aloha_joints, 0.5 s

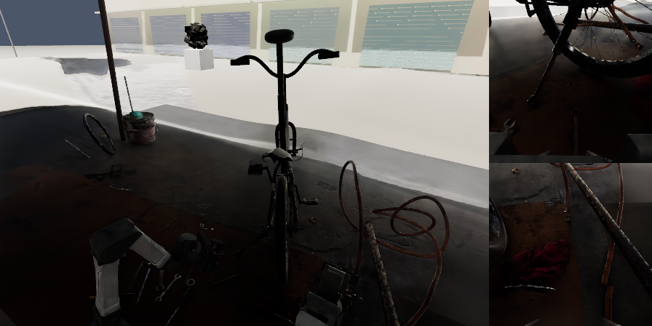R joints -1 72 70 -42 1 0, 329 -314 293, 72 -3 -70, -4 -100 1, 73. L joints -12 101 39 37 14 7, 421 180 119, 81 -41 -42, -46 -89 -1, 42. Camera -185 -366 1010, 75 49 -45, 55 -84 0
[-0.211, 1.771, 0.682, 0.644, 0.237, 0.123, 0.57, -0.016, 1.253, 1.222, -0.742, 0.020, 0.004, 0.99]

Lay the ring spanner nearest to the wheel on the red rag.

[-0.222, 1.909, 0.631, 0.771, 0.261, 0.137, 0.57, -0.016, 1.253, 1.222, -0.742, 0.020, 0.004, 0.99]
